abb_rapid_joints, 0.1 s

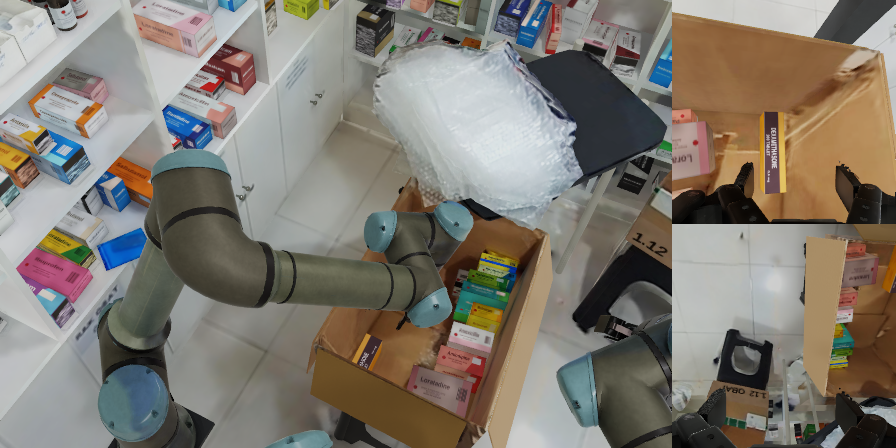R joints 44 -126 112 -96 -70 -41, 376 -395 1109, 47 1 -88, 1 100 2, 88. L joints 42 -64 95 -99 -93 -48, 430 30 763, -29 26 -92, 3 96 26, 69. Camera -234 -184 2047, 52 26 -81, 45 -89 0
T_ROB_R: MoveAbsJ [43.9,-126.4,111.5,-95.7,-69.8,-41.2], vmax, fine, tool0;
T_ROB_R: g_MoveTo 87.6;
T_ROB_L: MoveAbsJ [41.9,-64.0,95.1,-99.2,-93.0,-47.6], vmax, fine, tool0;
T_ROB_L: g_MoveTo 69.4;

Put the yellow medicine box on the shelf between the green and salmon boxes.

T_ROB_L: MoveAbsJ [42.5,-56.5,96.1,-104.6,-93.1,-47.6], vmax, fine, tool0;
T_ROB_L: g_MoveTo 70.2;
